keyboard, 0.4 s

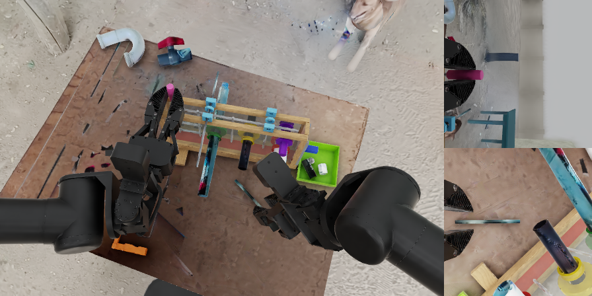R 95 803 203, -27 91 32, 76 0 65, 23. L -100 624 378, 21 1 98, 98 0 -21, 13. Camera 845, 0 92 39, 100 0 0

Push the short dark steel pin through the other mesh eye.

R> d1 f6 w1 j1 x6 L> x13
